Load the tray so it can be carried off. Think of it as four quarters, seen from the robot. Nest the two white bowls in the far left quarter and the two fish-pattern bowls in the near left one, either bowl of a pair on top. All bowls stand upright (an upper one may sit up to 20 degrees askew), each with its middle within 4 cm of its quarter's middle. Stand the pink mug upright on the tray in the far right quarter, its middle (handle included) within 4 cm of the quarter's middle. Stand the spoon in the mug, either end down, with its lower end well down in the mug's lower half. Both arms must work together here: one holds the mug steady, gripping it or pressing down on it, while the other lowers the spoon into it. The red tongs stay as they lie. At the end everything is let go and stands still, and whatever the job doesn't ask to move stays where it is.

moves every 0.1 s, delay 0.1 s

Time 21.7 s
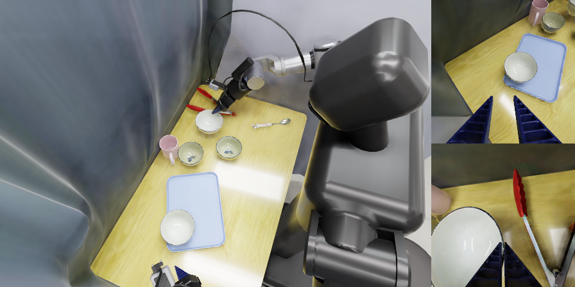C559 R493730430435576497529529591006e597650427 L467691263462567564586500551033e550669214

R482467445500493501495
R481479436500493501495
R481488433500493501495e480523487
R482493432499493500495e476527483
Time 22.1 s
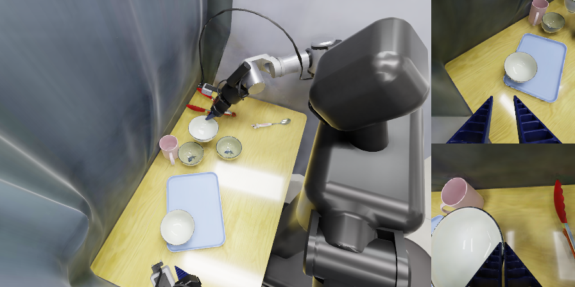C559 R486719405436576492521527594006e591652426 L467691263462567564586500551033e550669214

R481492434499493501495
R481493435499493501495
R483495434499493501495
R482494434499493501495
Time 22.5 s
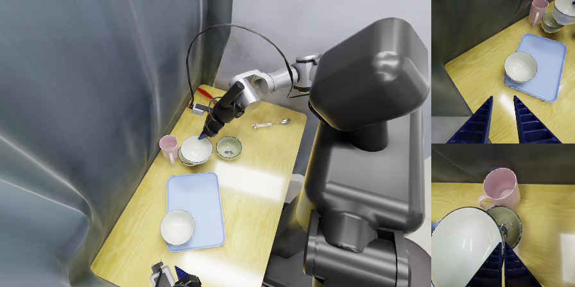C559 R479717383436576487514528595006e581660419 L467691263462567564586500551033e550669214

R482494433499493500495
R482495436500493500495e465516465
R482495437500493500495e467514462
R483496436499494500495
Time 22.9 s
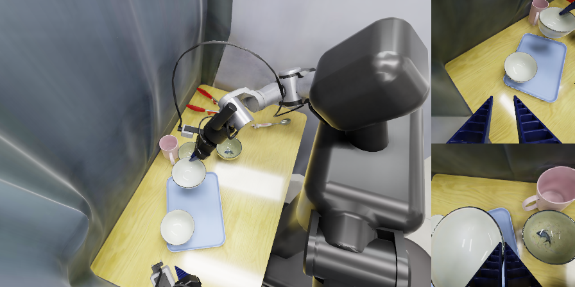C559 R471715353438576479504529596006e565666404 L467691263462567564586500551033e550669214

R482495437500494501495
R484499437500493500495
R483501437500494500495
R485508447500495500495
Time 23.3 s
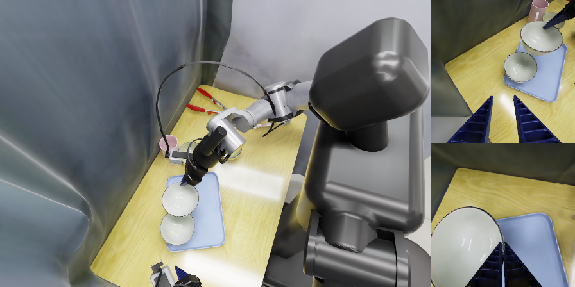C559 R464714330440576475496529596006e554667391 L467691263462567564586500551033e550669214

R489513456500495500495
R494518477
R497517489
R499510498e496495502
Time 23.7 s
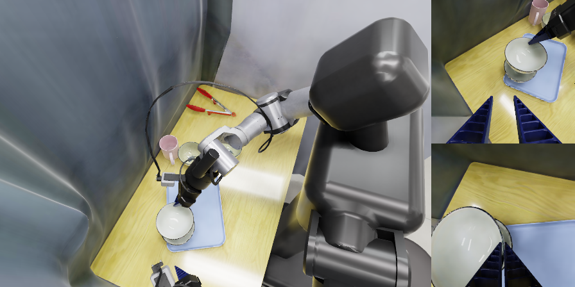C559 R460719316441576472491529595006e548666379 L467691263462567564586500551033e550669214

R501503497e496494504
R499498499
hold
hold
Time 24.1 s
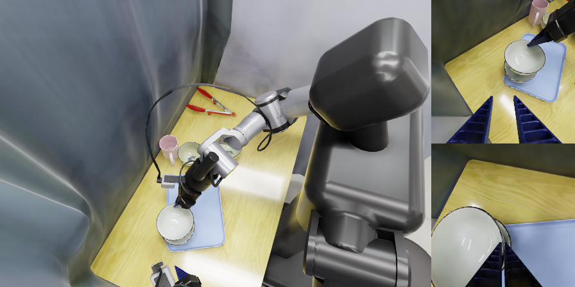C559 R460721315441576472491529595006e547666379 L467691263462567564586500551033e550669214

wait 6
R500510500
R500520500
R502526501
R502523500
R501517500e497497501
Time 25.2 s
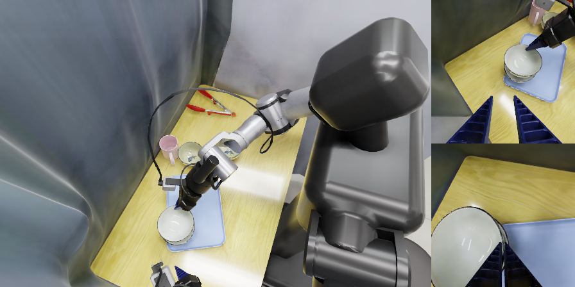C559 R460728315441575472491529595006e548667379 L467691263462567564586500551033e550669214

R501513500e495494503
R499506502
R501504502
R501503502
